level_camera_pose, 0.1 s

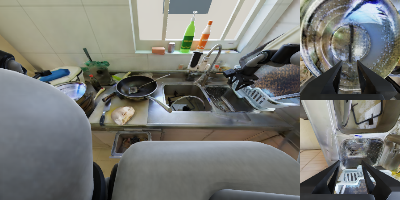R 534 319 436, 5 100 7, 6 -7 100, 59. L -557 327 351, -3 96 29, 100 1 6, 39. Base. Camera 501, 0 72 70, 100 0 0
R633580359505600507506493600059 L361582338497596529600501506039 B500500500

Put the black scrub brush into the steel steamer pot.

R633580359505600507506493600060 L360572338497595530600502505040
